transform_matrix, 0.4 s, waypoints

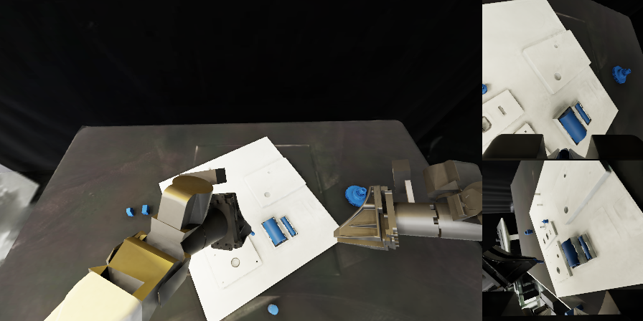R 259 -176 130, 29 80 -53, -14 -51 -85, 27. L 294 13 99, 47 -58 -67, -26 -81 53, 10. Camera 173 26 553, 56 -3 -83, -7 -100 -1
right matrix: 0.947 -0.142 0.289 0.259 -0.320 -0.514 0.796 -0.176 0.035 -0.846 -0.532 0.130; gripper: 0.027
left matrix: 0.847 -0.255 0.466 0.294 0.077 -0.809 -0.583 0.013 0.526 0.530 -0.665 0.099; gripper: 0.010

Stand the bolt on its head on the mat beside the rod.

right matrix: 0.794 -0.386 0.469 0.277 -0.558 -0.160 0.814 -0.120 -0.239 -0.909 -0.343 0.159; gripper: 0.028
left matrix: 0.853 0.171 0.493 0.294 0.513 -0.441 -0.736 0.003 0.091 0.881 -0.465 0.130; gripper: 0.000
